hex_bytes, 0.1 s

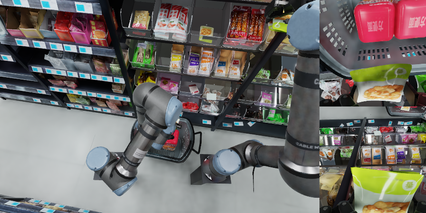R 391 388 519, 7 88 48, -99 -1 17, 77. L 83 1246 515, 13 88 46, -95 -1 30, 76. Camera 1775, -1 88 47, 100 1 0

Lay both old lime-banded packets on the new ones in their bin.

80080080080080080021475C7D97527F48047EF232
